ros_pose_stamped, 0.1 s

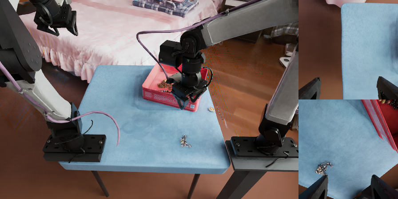R 135 -73 107, -2 -4 -100, 61 -79 2, 50. L 275 353 310, 46 0 -89, 0 -100 0, 63. Camera -322 33 562, 72 5 -69, 4 -100 -3
right_pose: {position: {x: 0.1354, y: -0.0732, z: 0.1073}, orientation: {x: 0.946, y: 0.325, z: -0.015, w: 0.014}}
right_gripper: {position: 0.0498}
left_pose: {position: {x: 0.2751, y: 0.3526, z: 0.3104}, orientation: {x: 0.971, y: -0.001, z: 0.239, w: 0.002}}
left_gripper: {position: 0.0632}

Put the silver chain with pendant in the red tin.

right_pose: {position: {x: 0.0703, y: -0.0626, z: 0.1008}, orientation: {x: 0.987, y: 0.160, z: -0.002, w: -0.006}}
right_gripper: {position: 0.0501}
left_pose: {position: {x: 0.2751, y: 0.3525, z: 0.3106}, orientation: {x: 0.971, y: -0.001, z: 0.239, w: 0.002}}
left_gripper: {position: 0.0636}
